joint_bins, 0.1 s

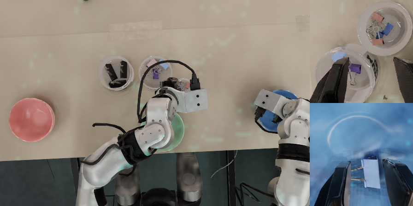R joints -76 -66 79 49 6 21 69, 288 -378 27, -6 -22 -97, 86 -50 6, 30. L joints -100 15 -66 29 -11 61 -57, 361 -55 97, 27 -25 -93, -96 -5 -26, 44. Camera 338 -4 722, -2 1 -100, -3 -100 -1

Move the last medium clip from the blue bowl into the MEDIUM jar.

128 128 128 128 128 128 128 93 131 148 130 95 127 150 130 140
